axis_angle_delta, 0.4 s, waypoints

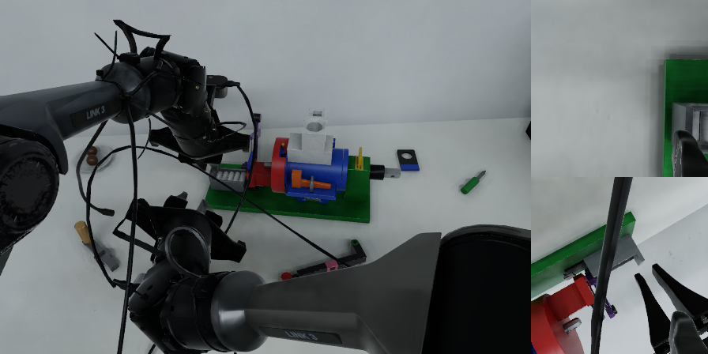R 368 143 104, 90 11 -42, 13 86 50, 19. L 490 133 67, 38 -2 -93, -13 -99 -4, 12. Camera -12 20 547, 69 4 -72, 0 -100 -5

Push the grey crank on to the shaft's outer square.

right position: -0.2 0.4 -0.6; rotation: 0.84 0.46 -0.28 7.6; gripper: 2.0
left position: 0.1 1.8 1.8; rotation: 0.27 -0.23 0.93 1.7; gripper: 1.2
